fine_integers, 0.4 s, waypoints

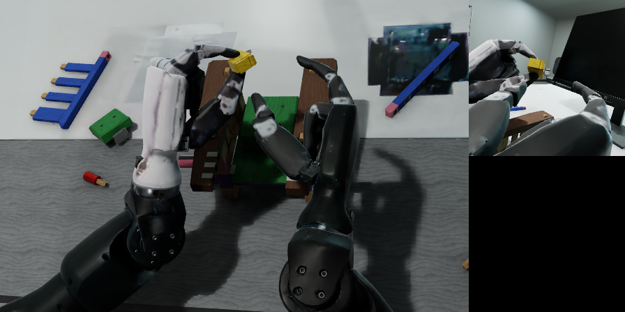R 435 -59 237, 66 71 26, 68 -71 19, 52, tips 2 80 175, 4 154 186, -7 91 119, -28 92 121, -46 95 119. L 457 -14 249, 49 -86 12, 31 30 90, 11, tips 14 109 162, 16 146 169, 22 103 108, 41 105 108, 58 110 105. Camera -27 -184 720, 58 25 -77, 16 -97 -19
43507,-5936,23712,-14481,-8125,-20701,5245,242,7993,17455,442,15403,18573,-735,9056,11913,-2751,9233,12148,-4588,9497,11928,45722,-1364,24927,12934,6657,715,1063,1372,10949,16206,1597,14628,16861,2173,10276,10794,4125,10536,10843,5792,10991,10464

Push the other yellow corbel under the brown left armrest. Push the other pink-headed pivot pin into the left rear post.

44405,-11023,22247,-14773,-13819,-21005,5875,242,8028,17451,443,15345,18577,-735,9057,11908,-2752,9233,12148,-4588,9497,11928,47122,1635,29320,12748,7470,-1823,0,1373,10935,16211,1597,14633,16862,2173,10276,10793,4125,10536,10842,5792,10992,10464
